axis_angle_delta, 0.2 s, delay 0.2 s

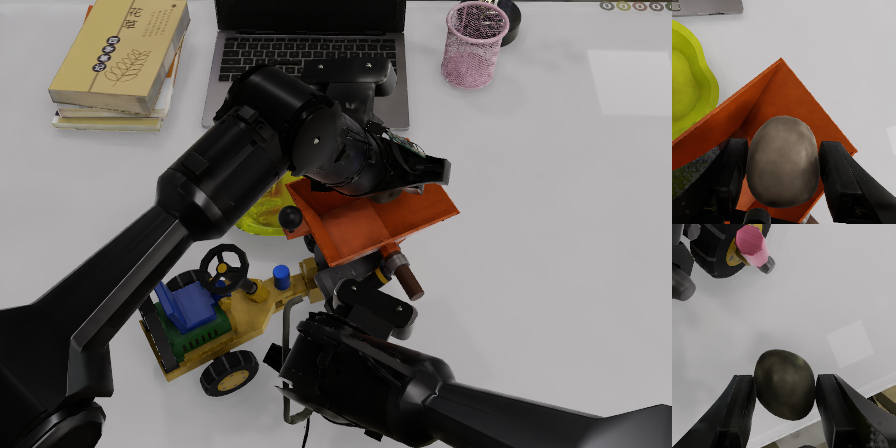R 246 -56 57, 23 -10 -97, -46 -89 -2, 38. L 420 -90 193, 39 -40 -83, -33 -90 28, 44. Camera 6 -37 726, 56 -1 -83, -1 -100 0

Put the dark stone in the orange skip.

right rotation: 0.55 -0.38 0.74 0.1; gripper: 0.0
left position: 0.0 -0.1 -2.1; gripper: 0.0
